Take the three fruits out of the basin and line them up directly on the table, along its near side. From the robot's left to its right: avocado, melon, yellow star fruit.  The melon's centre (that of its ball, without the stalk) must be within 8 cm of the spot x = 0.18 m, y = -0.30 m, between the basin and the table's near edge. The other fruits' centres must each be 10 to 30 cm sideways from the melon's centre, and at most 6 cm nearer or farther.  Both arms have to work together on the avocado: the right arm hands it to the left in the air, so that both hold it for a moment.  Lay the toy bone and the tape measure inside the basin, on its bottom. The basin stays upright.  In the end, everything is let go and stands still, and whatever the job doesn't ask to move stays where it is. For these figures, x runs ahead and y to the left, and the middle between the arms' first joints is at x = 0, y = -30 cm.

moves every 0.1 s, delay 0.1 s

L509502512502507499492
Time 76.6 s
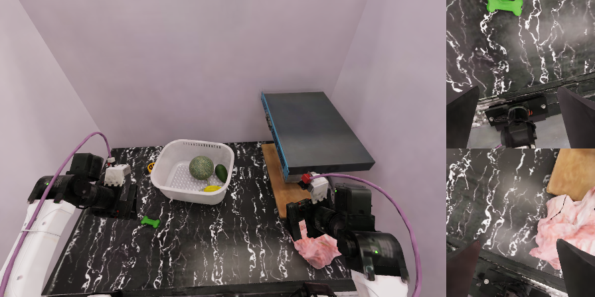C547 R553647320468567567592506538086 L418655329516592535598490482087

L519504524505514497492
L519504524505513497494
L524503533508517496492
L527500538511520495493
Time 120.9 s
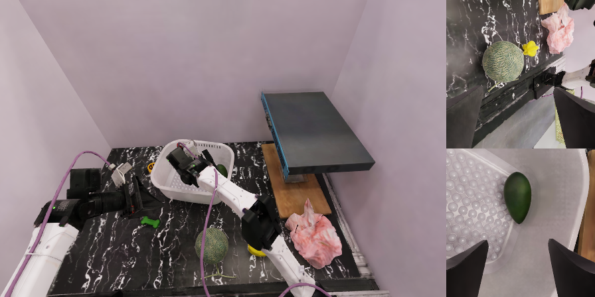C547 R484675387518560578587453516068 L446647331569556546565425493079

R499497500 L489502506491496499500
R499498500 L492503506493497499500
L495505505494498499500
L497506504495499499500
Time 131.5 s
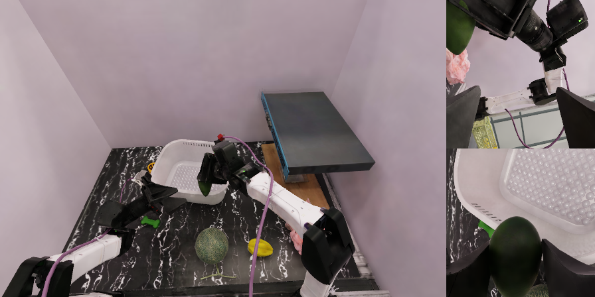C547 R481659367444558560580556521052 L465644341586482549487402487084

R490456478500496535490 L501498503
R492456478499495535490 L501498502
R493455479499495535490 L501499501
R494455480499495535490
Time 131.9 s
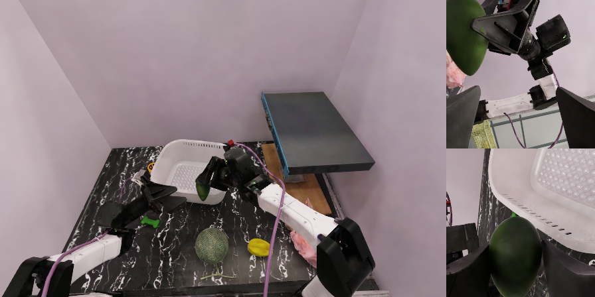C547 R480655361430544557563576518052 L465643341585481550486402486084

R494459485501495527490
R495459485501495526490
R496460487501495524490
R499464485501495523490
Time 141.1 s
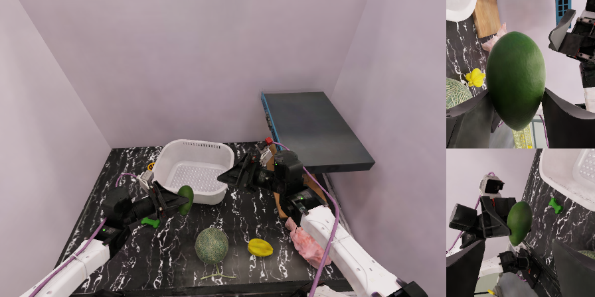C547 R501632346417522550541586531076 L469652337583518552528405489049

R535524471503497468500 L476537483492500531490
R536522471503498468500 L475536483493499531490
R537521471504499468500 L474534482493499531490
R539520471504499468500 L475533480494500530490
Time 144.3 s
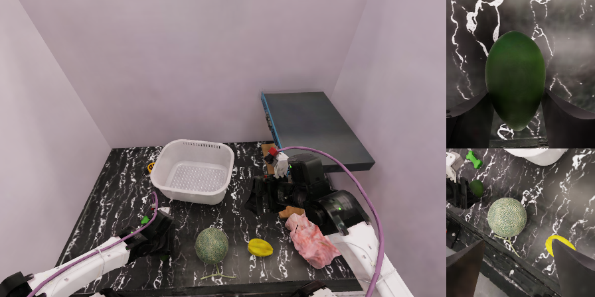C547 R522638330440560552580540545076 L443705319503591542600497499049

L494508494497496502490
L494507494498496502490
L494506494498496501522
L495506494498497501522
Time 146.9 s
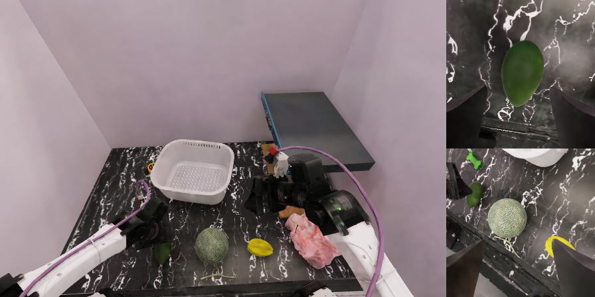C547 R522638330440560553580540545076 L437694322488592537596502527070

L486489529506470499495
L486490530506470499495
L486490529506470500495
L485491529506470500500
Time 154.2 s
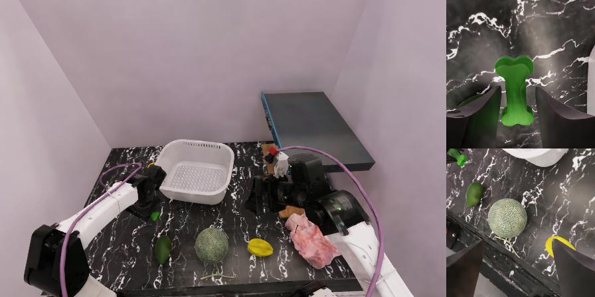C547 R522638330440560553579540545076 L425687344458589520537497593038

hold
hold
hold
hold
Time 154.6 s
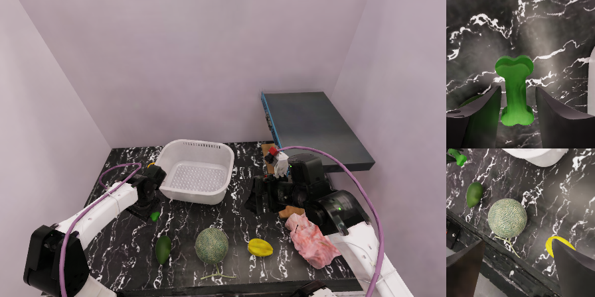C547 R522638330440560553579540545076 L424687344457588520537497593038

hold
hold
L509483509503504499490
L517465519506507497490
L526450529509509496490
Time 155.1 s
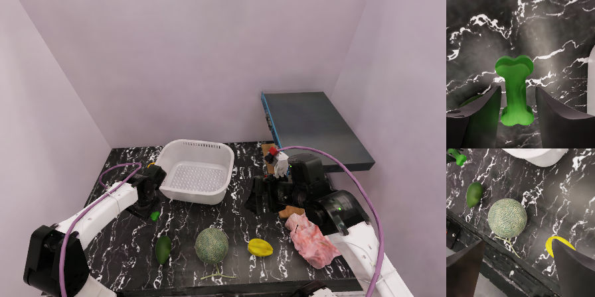C547 R522638330440560553579540545076 L425685345458588521538496592038

L528446532510511496490
L528462527505512498490
L527479524501512500490
L523494520497511502490
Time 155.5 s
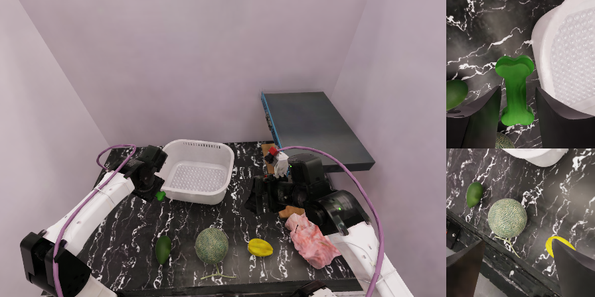C547 R522638330440560553579540545076 L435665357466585541546477586037

L526503523495512502490
L529505526495513502490
L530506528496513502490
L533511529495514502490
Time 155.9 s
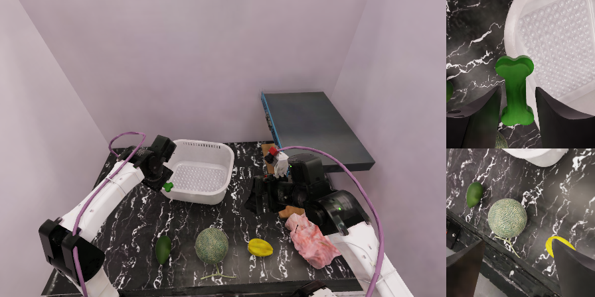C547 R522638330440560553579540545076 L443662366469584544554478581037

L533515528495514502490
L535516530495514501490
L536522529495515501490
L537526528495516501490
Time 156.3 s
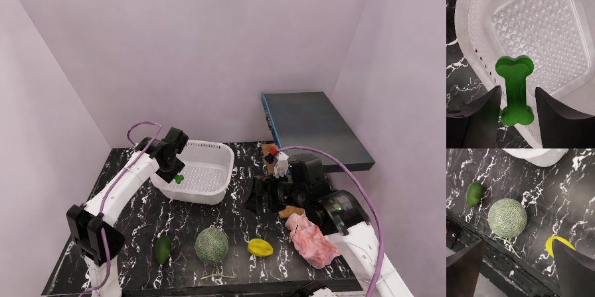C547 R522638330440560553579540545076 L451663374471584546562480576037

L533527524495515501490
L532533523495515502490
L531537523495515503490
L529538521496515503490
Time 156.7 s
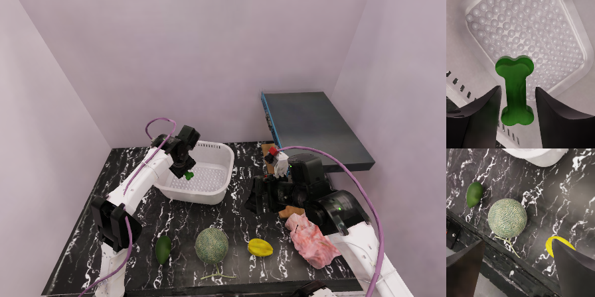C547 R522638330440560553579540545076 L460670382474584547572484567037

L529543521497515503490
L528546520498515502490
L528546521499514502490
L526552520498513502490
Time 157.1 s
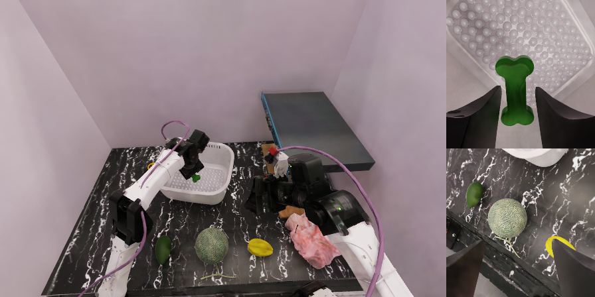C547 R522638330440560553579540545076 L465679386476584548579489560037

L523558518496512502490
L519554515496510502490
L514550512496508501490
L512543509496506501490
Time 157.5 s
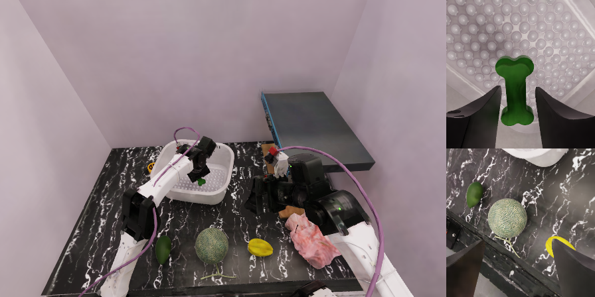C547 R522638330440560553579540545076 L470693390476585547585495553037

L510539507496505500490
L509538504495504500490
L509532504496503499490
L509526505498503498490
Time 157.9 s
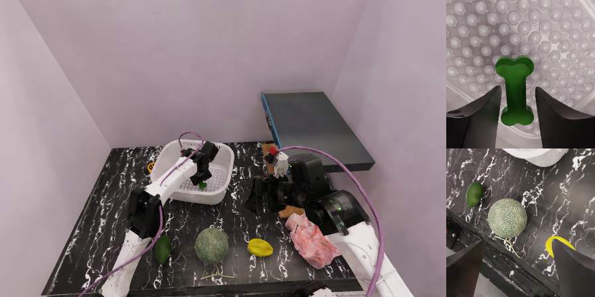C547 R522638330440560553579540545076 L470701390474586544585499552037

L509521506499503497490
L509520506500503497490
L508522504499503497490
L507526502498503498490
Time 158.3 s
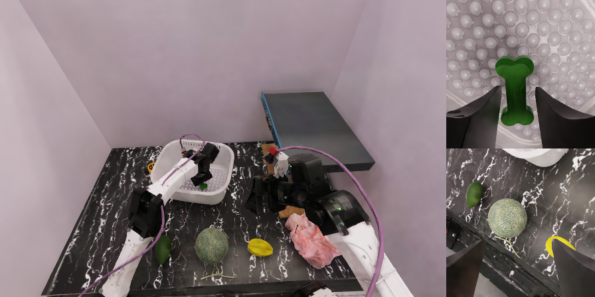C547 R522638330440560553579540545076 L471702392475586545585498552037

L506528500497503499490
L506525500497503499490
L505524500497503499490
L505526499497503499490
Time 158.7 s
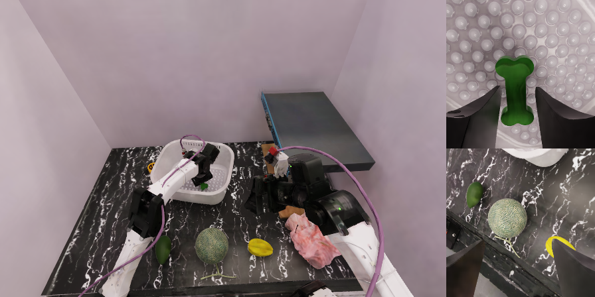C547 R522638330440560553579540545076 L471704392475585546585497552037

L504526499496503499490
L504525498496503499490
L505521499497503499490
L505521499497503499490
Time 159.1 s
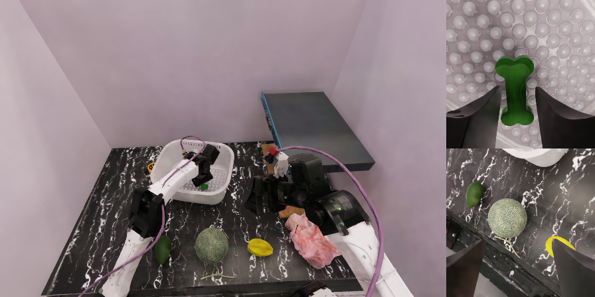C547 R522638330440560553579540545076 L471705392475585546585497552037

L504521499497503499522
L504521498496503499522
L504519498496502499521
L503515499497502499500
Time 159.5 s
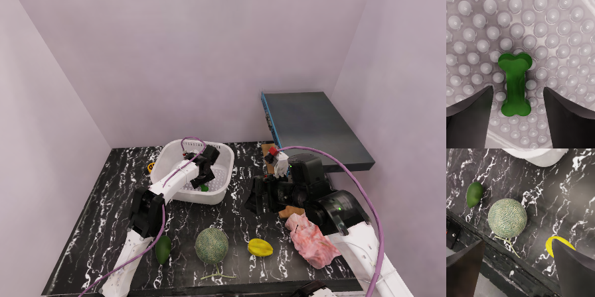C547 R522638330440560553579540545076 L472707392476586545586497551057

L502508499
hold
L501498501
hold
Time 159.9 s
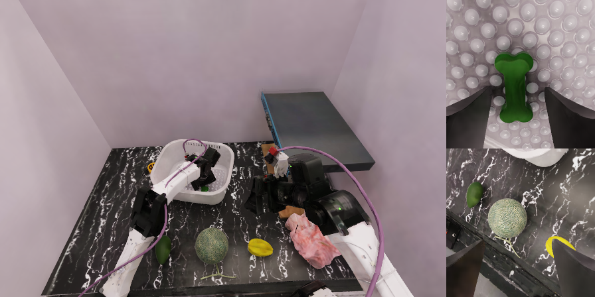C547 R522638330440560553579540545076 L472710392477587544587499549058

hold
L501498500
L501498500
hold
L501498500
L501498500
hold
L502476498503499498500
L502454496505499497500
L493435497506504496500
L482417498508509496500
L482424499508509497500
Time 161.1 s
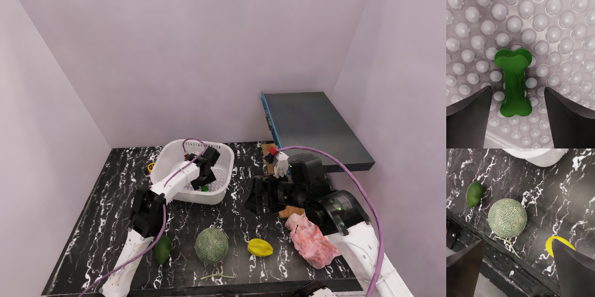C547 R522638330440560553579540545076 L473707390479587544588497548058

L472423504509514497500
L461429510509517498500
L450436509507522500507
L446431511509525500507
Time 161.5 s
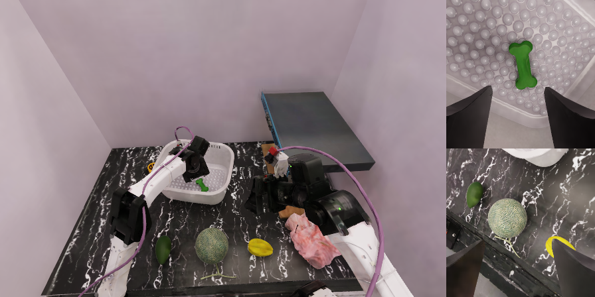C547 R522638330440560553579540545076 L466689390489586550593491535059

L463442510509520499508
L465444509510522499500
L465450508510524500500
L458458509509525501500
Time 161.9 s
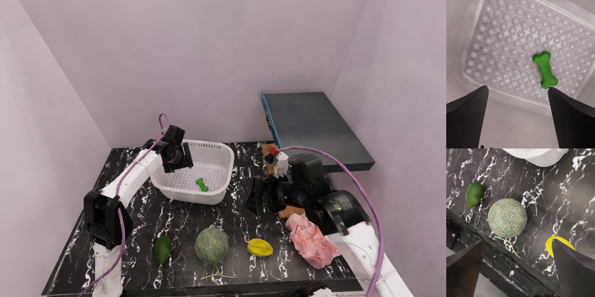C547 R522638330440560553579540545076 L453675392502583556598488513067

L450459512510524501500
L456461513511521501500
L460466512511522501505
L464469511512523501505
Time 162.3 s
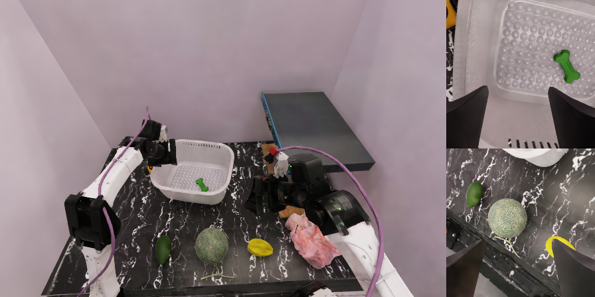C547 R522638330440560553579540545076 L438671396510581557599489498068

L465471511512522501500
L460471513512522501500
L459472514513522501500
L465473514512521501500
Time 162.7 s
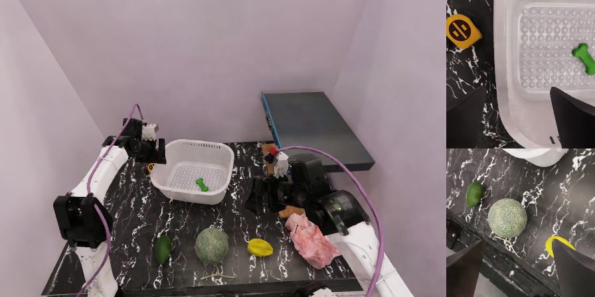C547 R522638330440560553579540545076 L424669399522578558597490477071

L466481517512523501505
L467494518511525502505
L476503513507522501500
L477515512506522501500
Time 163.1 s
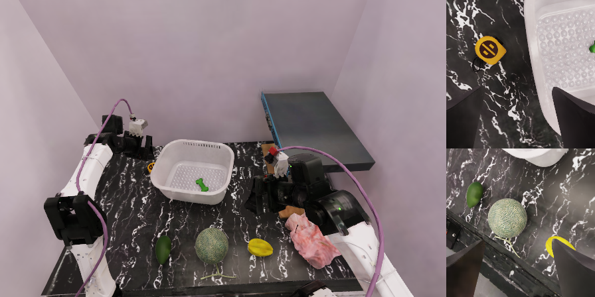C547 R522638330440560553579540545076 L415666403531573561592494461076

L480518513507523500500
L486510513508521500500
L487515515509520499506
L489517514509520499506
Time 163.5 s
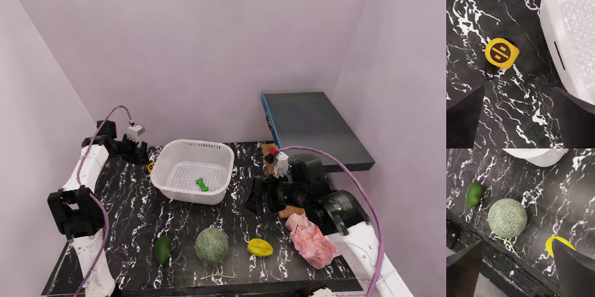C547 R522638330440560553579540545076 L407676407542571556583496444077

L492518514509520499505
L494510513508515499500
L494507511508513499500
L495502509507511499500
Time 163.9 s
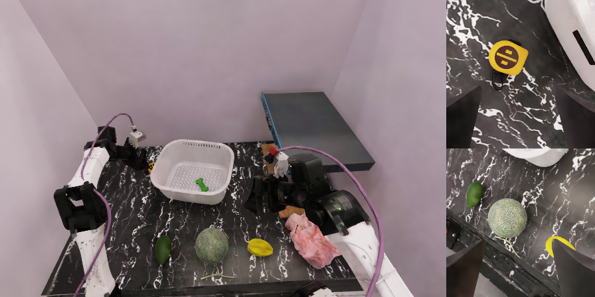C547 R522638330440560553579540545076 L406686410550570552574498432082

L495499510508511499500
L494501509506509498500
L494503505504508498500
L494501503503506498500
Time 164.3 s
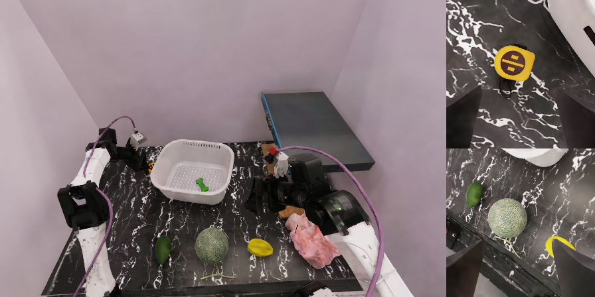C547 R522638330440560553579540545076 L405689413553567551568502426082

L495500502503506498500
L496498502503505497500
L496498503503505497500
L496498502502505497500
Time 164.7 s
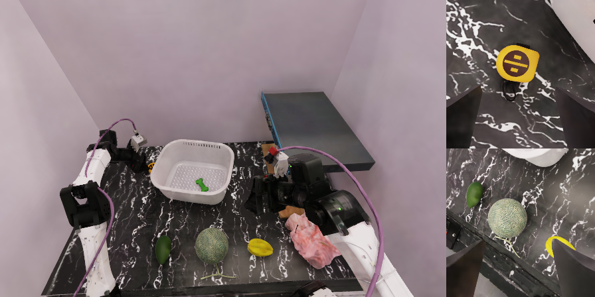C547 R522638330440560553579540545076 L404691414555567550565504424082

L496495501502504497500
L497493499501502497500
L497492497500502497500
L497491498500501497500
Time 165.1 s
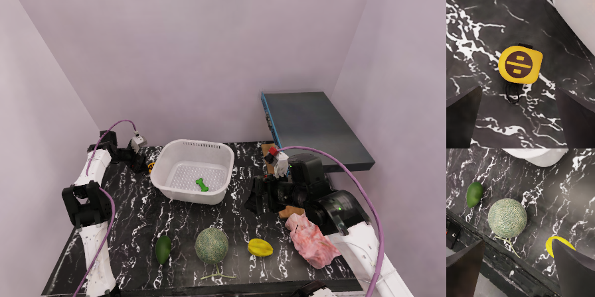C547 R522638330440560553579540545076 L404693414557566549563504422082

L497490498501501497500
L497493498
L499496497
L501497498
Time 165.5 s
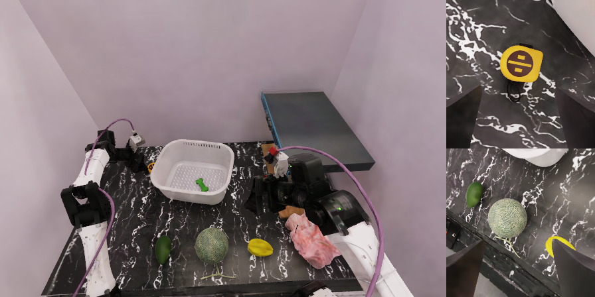C547 R522638330440560553579540545076 L403691414558565549562504422082

L503498499
L503498499
L502498500
L502498500
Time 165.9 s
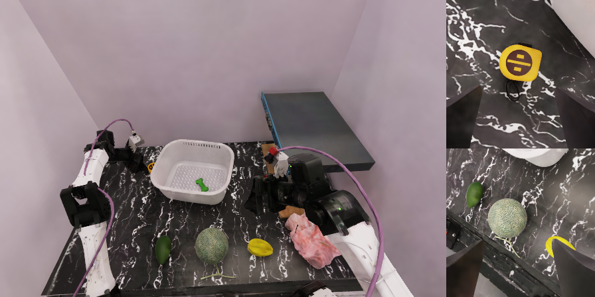C547 R522638330440560553579540545076 L403691414559564549562503422082

L502498500
L501498500
L501498500
L501498500
L501498500
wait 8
L506512504501503501500
L511525508501505502500
L510526508501505502500
L514538511502507502500
L515551514501508502500
L510551512500507501500
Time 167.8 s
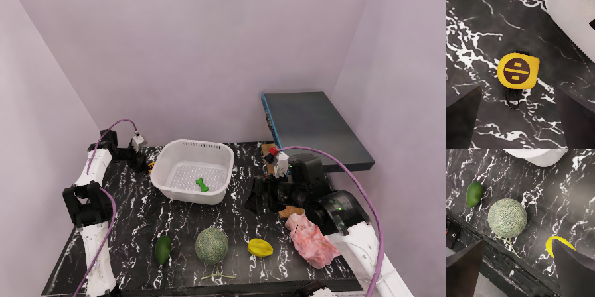C547 R522638330440560553579540545076 L406692415560564548558507419082

L508550510499504500500
L506538510
L504524512503501500500
L503524511
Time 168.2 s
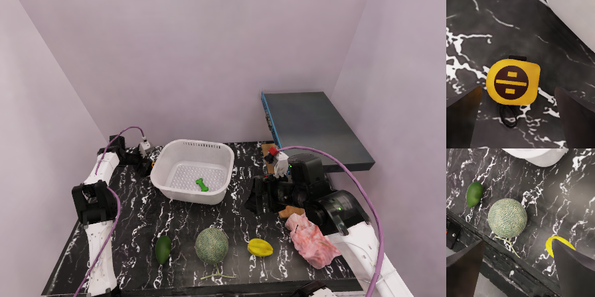C547 R522638330440560553579540545076 L409703417561565545555506416082

L503525507
L504527505
L503527503
L503528501496501499500
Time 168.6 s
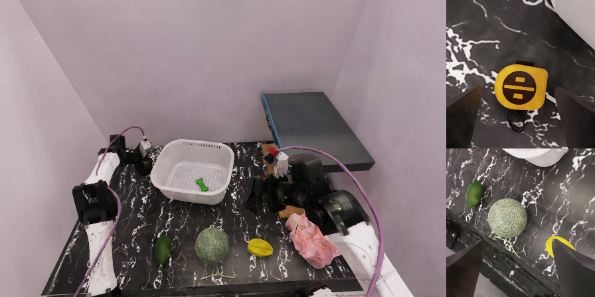C547 R522638330440560553579540545076 L409702419561564547554509416082

L502527500496500499500
L502525501497500499500
L501519501
L501510502
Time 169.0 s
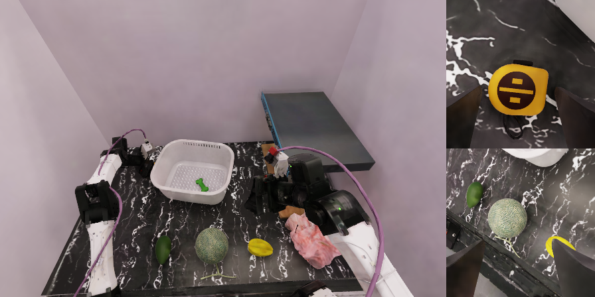C547 R522638330440560553579540545076 L409708419562565545554507416082

L501502502500500500460
L500498502501500500460
L500497502501500500460
L500497502501500500460
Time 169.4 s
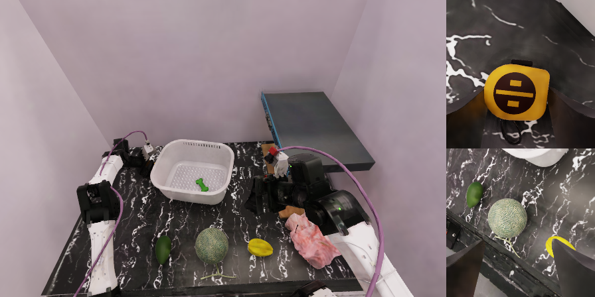C547 R522638330440560553579540545076 L410710419562565544554506416063

L500497502501500500460
L500497501501500500460
L500490501
L500483501
L499477500
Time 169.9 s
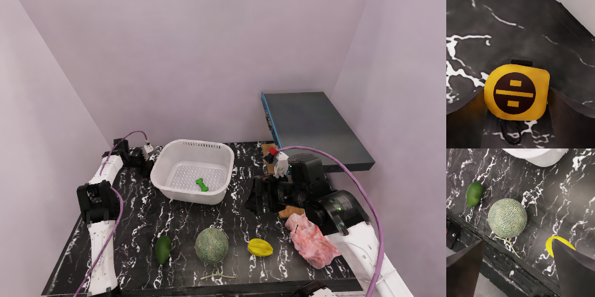C547 R522638330440560553579540545076 L410709419562565544554506416063

L497474497
L491470490498497499490
L485464484496494498490
L480455480496492498490
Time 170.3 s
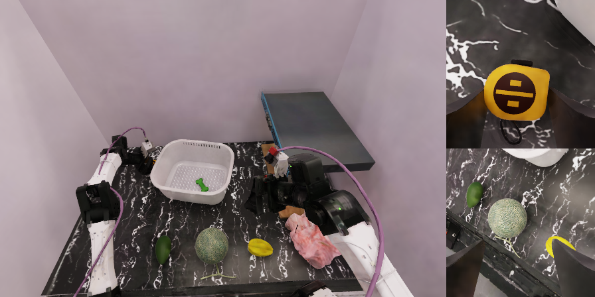C547 R522638330440560553579540545076 L410705419562565544554506416063

L474442479497489498490
L475444483500491499490
L480452488501493499490
L488467491501495500490
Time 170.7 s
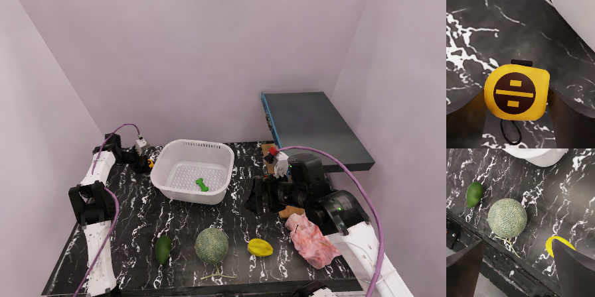C547 R522638330440560553579540545076 L405697416560565547559503419063

L494480490499497499490
L496484491498497499490
L495482492
L495480494
